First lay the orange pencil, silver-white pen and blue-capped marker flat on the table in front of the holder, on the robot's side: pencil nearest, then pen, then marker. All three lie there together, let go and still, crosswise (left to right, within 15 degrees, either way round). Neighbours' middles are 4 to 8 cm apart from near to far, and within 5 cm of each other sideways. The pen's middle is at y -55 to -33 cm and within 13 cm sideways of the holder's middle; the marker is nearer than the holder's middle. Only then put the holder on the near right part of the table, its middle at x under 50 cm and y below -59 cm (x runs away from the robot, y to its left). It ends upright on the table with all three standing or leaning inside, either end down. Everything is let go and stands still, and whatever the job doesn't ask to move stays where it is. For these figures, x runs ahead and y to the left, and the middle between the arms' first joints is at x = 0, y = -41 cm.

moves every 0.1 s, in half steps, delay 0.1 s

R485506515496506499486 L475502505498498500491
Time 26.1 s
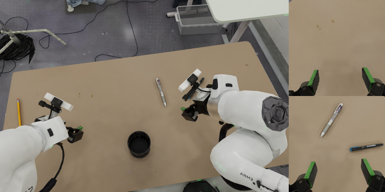C565 R544664319473584547569483570083e610557205 L433668299510587549592510462082e407557172

R470514529490510498486 L451504513498496500491
R454520546475524493470 L410508523486480497476
R453520552465538491478 L393512528473464495483
R453514552460544488468 L384510533464454495469
R454516546457544490474 L390508532462448495478
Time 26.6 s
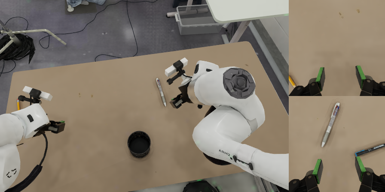C565 R536668328486593533583493556058e602559219 L412671303504592538598503481058e406557178

R457518545457542490482 L395510529462448495483
R454516546461540490490 L390508530462448495491
R452516546471530492500 L386508531464454495500
R451516545479522494500 L386510533468458496500
R464512538490510498500 L403508530482476497500
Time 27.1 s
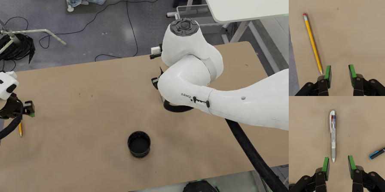C565 R524673339499600503597500526036e592568244 L383674310499600506596499528036e404560198

R472508527 L420504525492492498500
R490502512 L448502515
R497498504 L462500509
L484502507
L496500501
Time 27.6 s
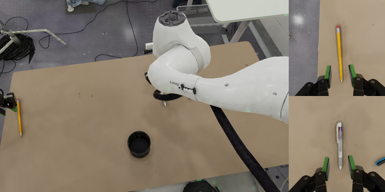C565 R519675343499600501597500523036e588574251 L366675315499600500594501535036e400565209

hold
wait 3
R503522496 L503520496
R505546493 L506542491
R505562495 L505560493
R502558498 L505558497
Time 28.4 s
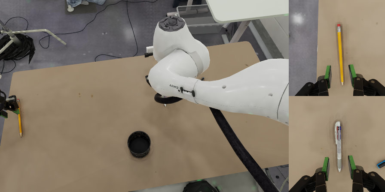C565 R520680342500600500597500523036e588574252 L367681313500600500594501535036e400566210

R500540500 L502540500
R500530502 L502530500
R500518502500502500464 L502516502502502500465
R500512502500502500464 L500512502502502500465
R498504502500500500466 L500506502500500498467
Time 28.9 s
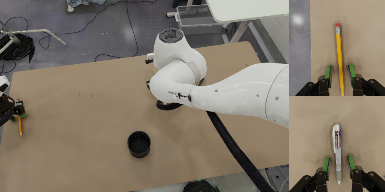C565 R521689342500600500597500523030e587577254 L367689313499600500594500534029e400567213

R498502502502500500475 L500504500500500500476
R498502502500500500483 L498506498500500500484
R498502502500500500490 L500506500500500500493
R498502502500500500491 L500506500500500500493
R500502502500500500491 L500506500500500500493
L500506500
L500506500
R508484491 L500506500
R518464483 L500506500
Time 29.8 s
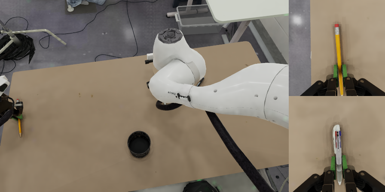C565 R521689342501600500597499522010e588576253 L367689313500600500594500534007e400567213

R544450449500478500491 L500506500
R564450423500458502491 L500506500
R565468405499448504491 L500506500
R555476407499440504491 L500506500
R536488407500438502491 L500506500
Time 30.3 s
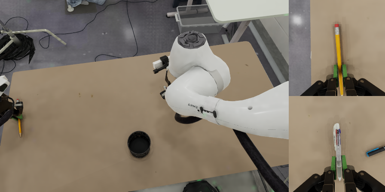C565 R534678327501600500585499553005e595565237 L367689313500600500594500534007e400567213

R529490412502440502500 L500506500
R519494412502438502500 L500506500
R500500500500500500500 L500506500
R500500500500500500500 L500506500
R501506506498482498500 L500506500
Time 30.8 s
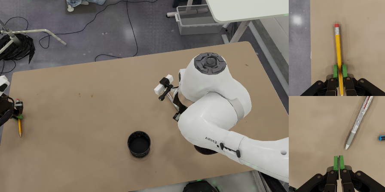C565 R538676312500600501561499579001e600559221 L367689313500600500594500534007e400567213

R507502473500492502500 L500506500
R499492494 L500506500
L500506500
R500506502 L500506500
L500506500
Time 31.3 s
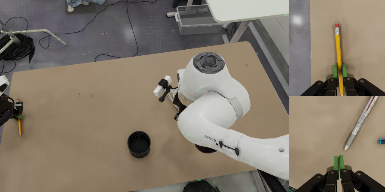C565 R539676310500600501557499582001e600559222 L367689313500600500594500534007e400567213

L500506500
L500506500
R495498517504510503519 L500506500
R489498535507522505519 L500506500
R484500550512540510533 L500506500
R484504554516552513525 L500506500
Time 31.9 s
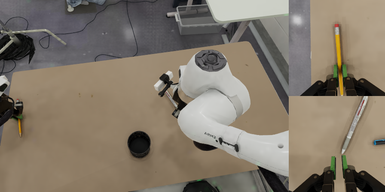C565 R538675315497600505567498574015e600559223 L367689313500600500594500534007e400567213

R483510558516550513518 L500506500
R483516556514544511510 L500506500
R488538542507524505500 L500506500
R493556525 L500506500
R494552509 L500506500
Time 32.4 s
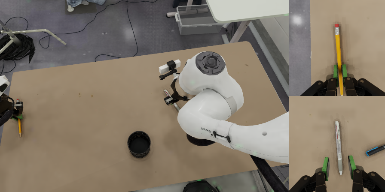C565 R534681327492598517588499547037e598561231 L367689313500600500594500534007e400567213

R497538507 L500506500
R498518502502500500464 L500506500
R500510500502500500464 L500506500
R500504500500500500466 L500506500
R500502500500500500475 L500506500
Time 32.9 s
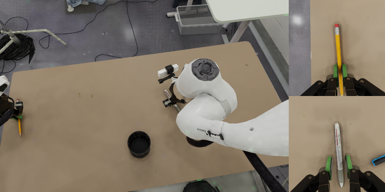C565 R534688328492598517588499547022e597563236 L367689313500600500594500534007e400567213

R498502500500500500483 L500506500
R498502500500500500491 L500506500
R498502500500500500492 L500506500
R500502500500500500492 L500506500
L500506500
L500506500
R508484491 L500506500
R516466483 L500506500
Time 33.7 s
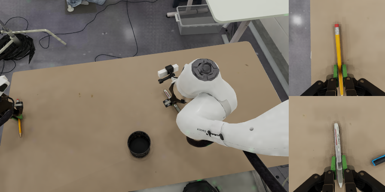C565 R534688328492598517588499547009e597563234 L367689313500600500594500534007e400567213

R537452446500480500492 L500506500
R552452418500460500492 L500506500
R554466400500448502492 L500506500
R541472402500442500492 L500506500
R521484402498440502492 L500506500
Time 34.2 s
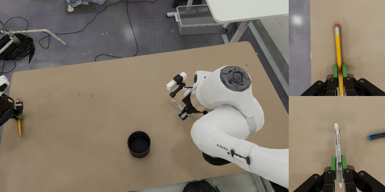C565 R544677312488598515569498572009e603558214 L367689313500600500594500534007e400567213

R510488404498440502492 L500506500
R496494406498440502492 L500506500
R485496408500442502492 L500506500
R465504406500442502492 L500506500
R453508405500440502492 L500506500
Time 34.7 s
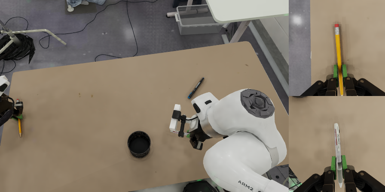C565 R542676285482598504514499599009e611557197 L367689313500600500594500534007e400567213

R433518414498450500492 L500506500
R425522424498460500492 L500506500
R431532446500478500492 L500506500
R440534464 L500506500
R465534483 L500506500
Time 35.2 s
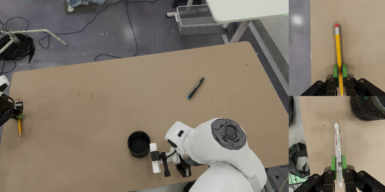C565 R527681268482598498484499599009e612557198 L367689313500600500594500534007e400567213

R474530487 L500506500
R490520498 L500506500
R496514499 L500506500
R498506500500502500528 L500506500
R498502498500500500528 L500506500
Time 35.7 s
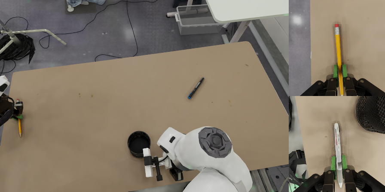C565 R523687266482598498484499599009e607557203 L367689313500600500594500534007e400567213

R498500498500500500527 L500506500
R498500500500500500519 L500506500
R500500500500500500511 L500506500
L500506500
L500506500
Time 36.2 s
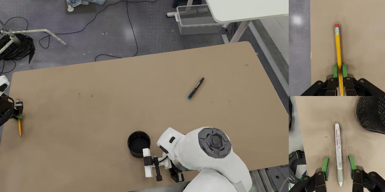C565 R523687266482598498485499599037e607557203 L367689313500600500594500534007e400567213

L500506500
L500506500
L500506500
R504482511 L510488488
R510464522 L521470474
R529452559500490500500 L554456443500508500493
R545456586500480500500 L576454421500516502493
R554472610498470500500 L595470408500526502493
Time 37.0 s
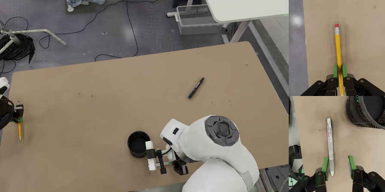C565 R527680274481598498480498598037e609557202 L374683306500600500595500530007e402563204

R550478611498464500500 L597476411502534500493
R548486613498460500500 L601482418502544500493
R551486614498456498500 L605484422502548500493
R553490614498456498500 L610488427502550500493
R551492616498458500500 L609490429500552500493
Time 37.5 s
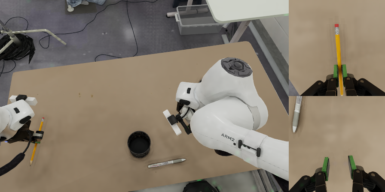C565 R541675303484598491446498584037e605558217 L402678284500600500600500492007e406557179

R551494614498460500500 L613492432500556500493
R551496614498464500500 L618492437500558500493
R548496609498474500500 L619494441500558500493
R547498603498482500500 L620496446500558500493
R539498585500490498500 L621498452500558498493
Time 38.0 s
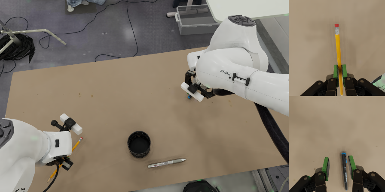C565 R554674333487598486423499564037e599563236 L433676268500600500581500441007e406558165

R532498569 L623500454500556498493
R522498547 L624502461500552498493
R516498536 L628504468500550500493
R507498518 L631508474500546500493
R501500504 L630508478500544500493
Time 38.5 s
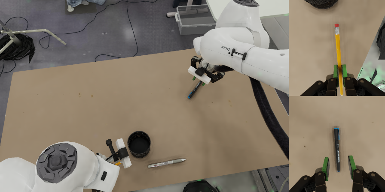C565 R561674347488598486421499562037e597568246 L466677257500600500541500409007e408557167

L632510483500538500493
L631510488500532500493
L627516496500516500493
L622520501
L603522506
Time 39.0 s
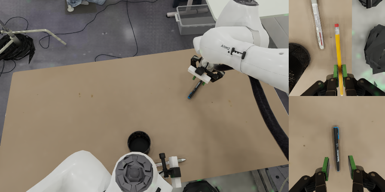C565 R561674348488598486421499562037e597569247 L500680252501600500515500401007e420558183

L588524507
L553524508
L535526507
L513520505
L506512503
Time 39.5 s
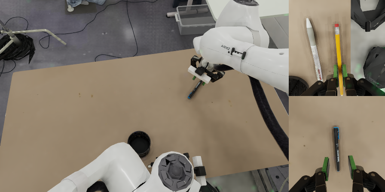C565 R561674348488598486421499562037e597569247 L517687253501600499516499401007e430563195

L500502502502500500529
L500500502502500500529
L500498500500500500528
L500498500500500500520
L500498500500500500512
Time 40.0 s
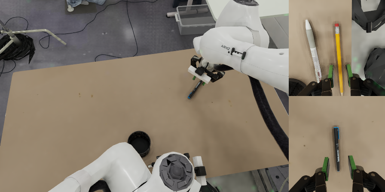C565 R561674348488598486421499562037e597569247 L517688253501600500516500401028e431563196

hold
hold
hold
R502522498
R503544494
R502560498
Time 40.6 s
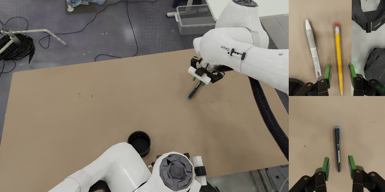C565 R561676347488598486421500562037e597569247 L517688253501600500516500401036e431563196

R500558500
R498542502
R498530502
R495516503500500502464
R497510504500500502464
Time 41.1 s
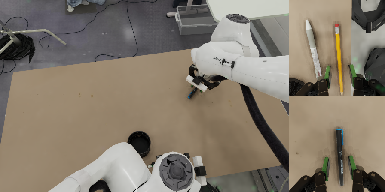C565 R562688346489598486421500562036e596571250 L517688253501600500516500401036e431563196

R497506504500500502466
R497504504500500502475
R497502504500500502483
R497500504502500502491
R497500504500500500491
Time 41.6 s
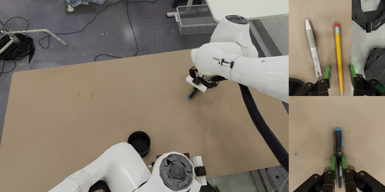C565 R562689346488598485421500562009e596571251 L517688253501600500516500401036e431563196

R498500502500500500491
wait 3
R493480493 L496476501
R489460484 L492452500
R472444444500514500491 L463420501500500498500
R458448412500526500491 L437408500
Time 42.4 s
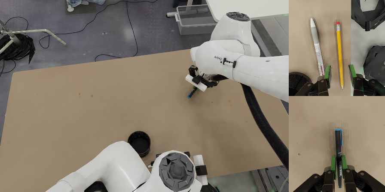C565 R560683344488598486423500563009e597569247 L516681254500600500515500401036e428562191

R444466387502536500491 L402418503499500494500
R442478387502544500491 L389434503500500492500
R445492385502548500491 L379456503500500492500
R441496385502550500491 L377462503501500494500
R441502385502548500491 L382470502
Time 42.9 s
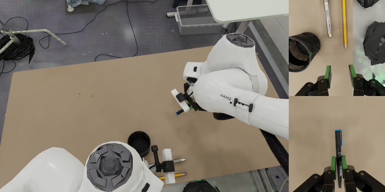C565 R544676312483598492456500590009e603559223 L486661255505600501516500401036e409558169

R443506385502546500491 L383476504501500496500
R445516392502538500491 L404486502
R447524396502530500491 L418490503
R457532416502516502491 L445496502
R468536435 L459498502
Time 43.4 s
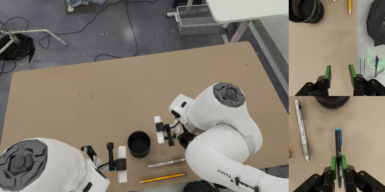C565 R531679287482598498484499599009e607557209 L463657256507600501516500401036e400560156

R482536464 L481502502
R487536481 L494502501
R493526497
R496518499
R498504500500500500527
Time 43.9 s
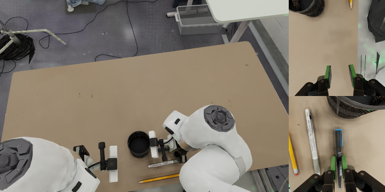C565 R528687279481598498485499599009e605557210 L459657256507600501516500401036e398560154

R498500500500500500527
R498500500500500500526
R500500500500500500518
R500500500500500500510
hold
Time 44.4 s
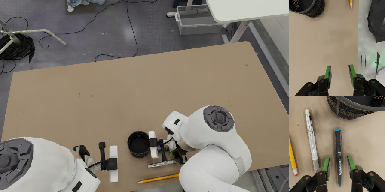C565 R527687279481598498485499599035e605557210 L459657256507600501516500401036e398560154

hold
hold
R509478506 L523500508
R519458510 L543498519500500498500
R550432528498502510500 L583498534499500496500
R574424541498504520500 L601498546500500492500
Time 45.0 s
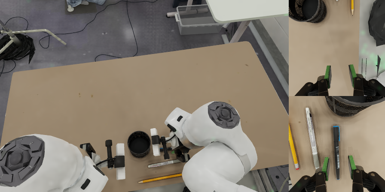C565 R530682281480598499486498599036e609557206 L466657259508600502516501401036e401559159

R596428553496506532500 L613502550500500492500
R596434551497506536500 L607504547500500492500
R595440555496506542513 L588506539
R597444557496508544513 L573506532
R597444557498508544525 L547512521
